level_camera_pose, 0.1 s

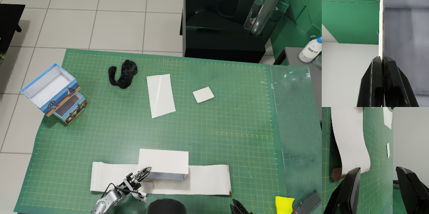R 311 1041 78, -46 32 83, 3 -93 37, 40. L -31 988 205, 78 2 63, 0 100 -3, 2. Camera 1151, 1 90 44, 100 -2 0
R578760270454532583503407537040 L492747301578502563500600497002

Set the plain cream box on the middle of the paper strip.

R578760270454532583503407537041 L492746298577501564500600499000
